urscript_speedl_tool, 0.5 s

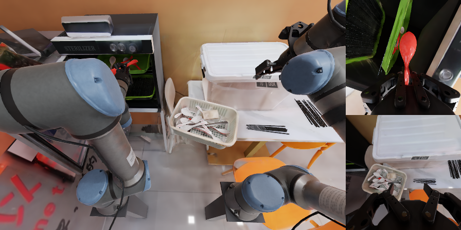R 379 344 475, 1 88 47, 100 1 -5, 88. L -263 408 685, -5 4 100, -36 -93 2, 14. Camera 760, -2 77 64, 100 2 0

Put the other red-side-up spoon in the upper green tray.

speedl(in_tool([0.000, 0.000, 0.000, 0.00, 0.00, 0.00]), a=5) # right
rq_move(0) # right
speedl(in_tool([0.000, -0.030, 0.187, 0.06, 0.04, -0.22]), a=5) # left
rq_move(254) # left
